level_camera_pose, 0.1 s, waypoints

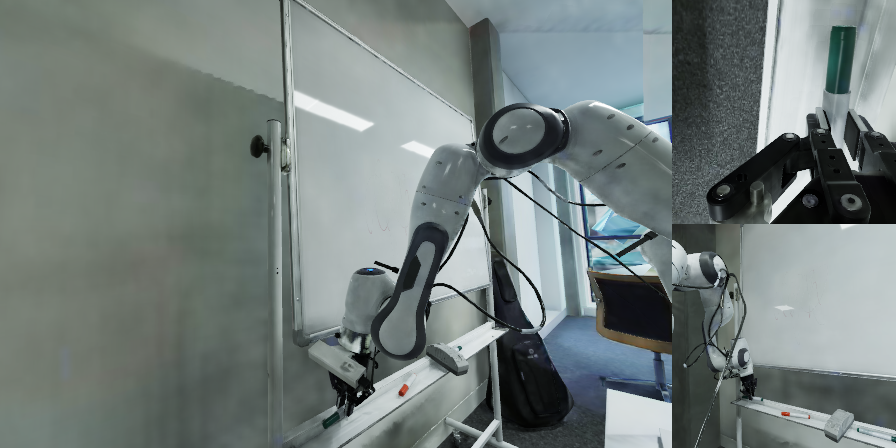R 9 382 707, -19 96 20, -73 -27 62, 19. Camera 439, 0 -8 100, 100 3 0
R502595427481596520427473562019

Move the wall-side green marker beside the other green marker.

R508586425483597519420476555000
